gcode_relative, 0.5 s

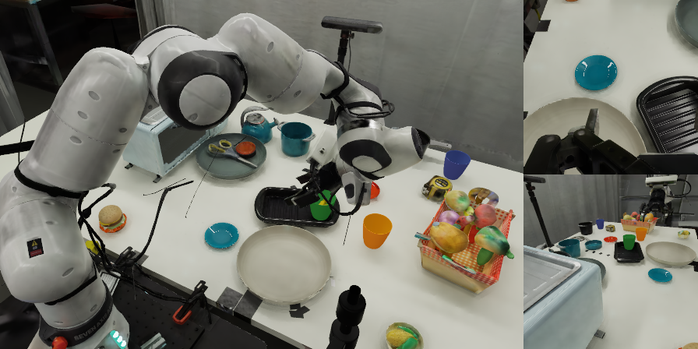R 508 -199 188, -7 75 -66, 100 9 -1, 87. Camera -200 -504 891, 67 37 -64, 49 -87 0

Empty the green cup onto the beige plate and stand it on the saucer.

G91 G1 X31.7 Y-40.9 Z-34.2 A4.4 B-0.8 C-13.5 S87.4
